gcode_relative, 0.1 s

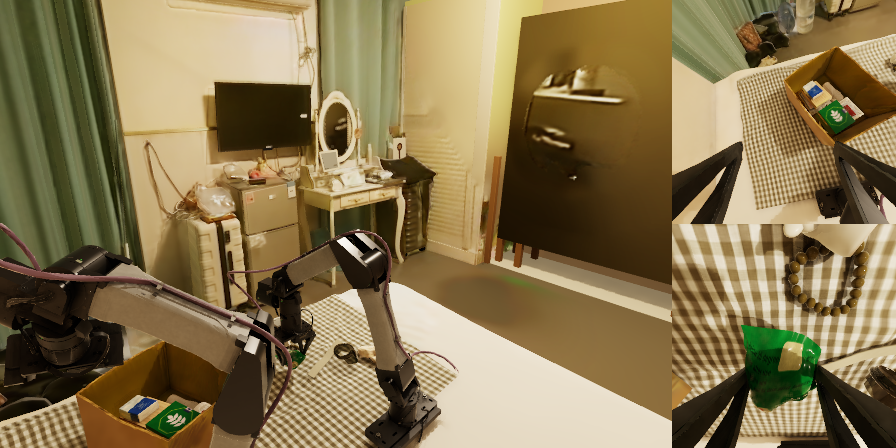R 330 -164 61, -2 0 -100, -4 -100 1, 64. L 230 340 361, 65 -6 -76, -25 -96 -13, 89. Camera -439 409 772, 68 -66 -32, -69 -72 0

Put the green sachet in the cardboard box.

T1 G91 G1 X0.5 Y4.5 Z7.8 A0.3 B-0.4 C-0.5 S58.2
T2 G91 G1 X0.0 Y0.0 Z0.0 A0.0 B0.0 C0.0 S89.6
